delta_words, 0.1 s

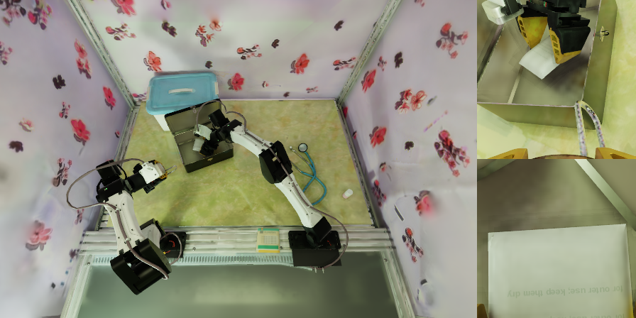R -171 912 603, -68 72 9, 14 1 99, 67. L -291 765 394, 55 46 69, 55 43 -72, 29. Camera 950, 0 87 50, 100 0 0

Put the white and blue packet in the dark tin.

R right 3 down 12 near 4 ccw 1 tipright 1 close 4 L right 0 close 10
